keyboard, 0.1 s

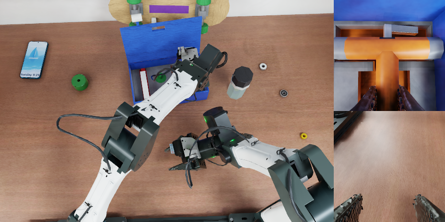R 2 819 169, -89 42 -18, -21 -2 98, 49. L 64 843 454, -4 87 50, 99 -4 15, 20. Camera 891, -1 93 37, 100 1 0

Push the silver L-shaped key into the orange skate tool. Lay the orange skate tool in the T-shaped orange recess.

L> r3 x20
